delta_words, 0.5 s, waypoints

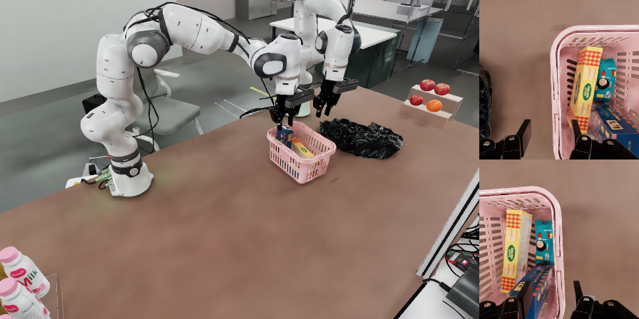R 183 632 1073, 6 100 4, -85 7 -52, 50. L 361 636 1177, -7 100 -4, -85 -8 -52, 49. Camera 886, 0 60 80, 100 0 0

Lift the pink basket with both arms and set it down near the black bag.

R right 2 up 3 tipaway 0 L open 1
